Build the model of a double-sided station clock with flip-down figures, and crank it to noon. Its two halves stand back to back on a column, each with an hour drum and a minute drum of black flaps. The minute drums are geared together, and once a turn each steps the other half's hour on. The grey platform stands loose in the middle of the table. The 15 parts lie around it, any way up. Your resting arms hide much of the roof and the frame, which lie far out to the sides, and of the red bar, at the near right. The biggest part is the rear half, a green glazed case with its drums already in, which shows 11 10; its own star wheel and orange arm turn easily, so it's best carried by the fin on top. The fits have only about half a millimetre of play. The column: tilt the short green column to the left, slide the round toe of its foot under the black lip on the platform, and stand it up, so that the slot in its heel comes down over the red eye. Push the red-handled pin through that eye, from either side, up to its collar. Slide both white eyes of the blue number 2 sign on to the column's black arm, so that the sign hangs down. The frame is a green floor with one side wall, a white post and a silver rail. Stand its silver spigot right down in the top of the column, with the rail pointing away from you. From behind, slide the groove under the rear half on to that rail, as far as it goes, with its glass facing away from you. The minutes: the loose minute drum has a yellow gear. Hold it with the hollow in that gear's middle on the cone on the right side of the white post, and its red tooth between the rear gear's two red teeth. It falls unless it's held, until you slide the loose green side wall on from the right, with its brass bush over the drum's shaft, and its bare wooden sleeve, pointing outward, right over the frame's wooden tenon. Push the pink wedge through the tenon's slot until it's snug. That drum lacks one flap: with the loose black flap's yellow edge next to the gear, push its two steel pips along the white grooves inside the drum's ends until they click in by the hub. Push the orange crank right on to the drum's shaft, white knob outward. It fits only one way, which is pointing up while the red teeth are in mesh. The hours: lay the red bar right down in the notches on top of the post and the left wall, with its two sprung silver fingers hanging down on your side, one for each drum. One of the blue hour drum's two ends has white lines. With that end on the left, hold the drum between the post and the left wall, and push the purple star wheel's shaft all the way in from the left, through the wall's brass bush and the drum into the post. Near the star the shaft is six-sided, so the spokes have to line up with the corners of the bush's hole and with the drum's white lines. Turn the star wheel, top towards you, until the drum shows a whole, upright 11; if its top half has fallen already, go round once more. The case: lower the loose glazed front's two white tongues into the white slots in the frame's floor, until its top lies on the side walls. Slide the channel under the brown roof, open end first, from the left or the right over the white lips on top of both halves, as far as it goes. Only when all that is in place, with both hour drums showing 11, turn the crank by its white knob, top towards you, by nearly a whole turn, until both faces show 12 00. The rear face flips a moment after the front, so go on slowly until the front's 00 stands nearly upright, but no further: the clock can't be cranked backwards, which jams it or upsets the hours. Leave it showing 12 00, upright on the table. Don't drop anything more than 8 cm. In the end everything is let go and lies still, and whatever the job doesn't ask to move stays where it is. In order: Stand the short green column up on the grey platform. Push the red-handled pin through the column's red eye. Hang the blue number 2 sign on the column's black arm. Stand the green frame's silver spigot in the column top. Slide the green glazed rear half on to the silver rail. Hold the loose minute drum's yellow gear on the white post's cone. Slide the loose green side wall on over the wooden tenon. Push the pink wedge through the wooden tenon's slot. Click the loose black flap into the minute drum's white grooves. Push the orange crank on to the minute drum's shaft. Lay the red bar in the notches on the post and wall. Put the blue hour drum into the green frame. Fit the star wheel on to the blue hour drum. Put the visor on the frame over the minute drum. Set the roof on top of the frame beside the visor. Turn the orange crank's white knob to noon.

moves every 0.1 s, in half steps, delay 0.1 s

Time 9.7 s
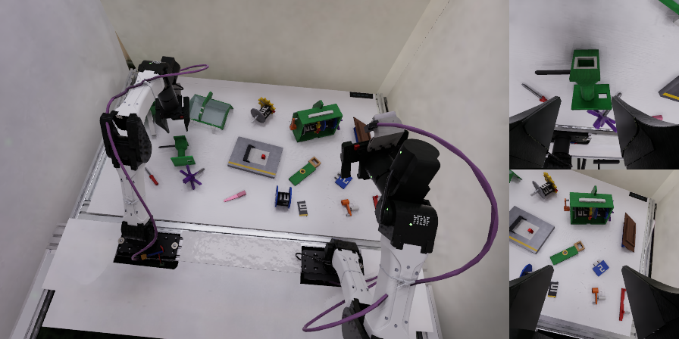C562 R570642342492536593598484514088 L434706402499600507599500512066

L498506495
L499502497
hold
hold
